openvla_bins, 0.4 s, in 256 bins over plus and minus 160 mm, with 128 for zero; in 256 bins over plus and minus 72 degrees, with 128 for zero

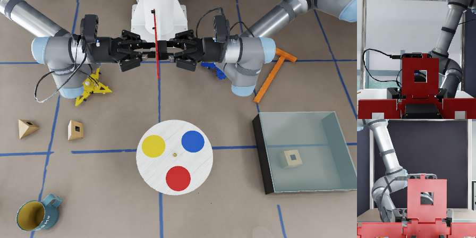R -80 -202 677, 100 -2 7, 5 91 -40, 32. L -42 -205 682, -100 2 -6, -4 -91 41, 41. Camera 819, 5 -41 -91

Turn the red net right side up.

129 128 128 128 128 128 0 128 128 128 128 128 128 3
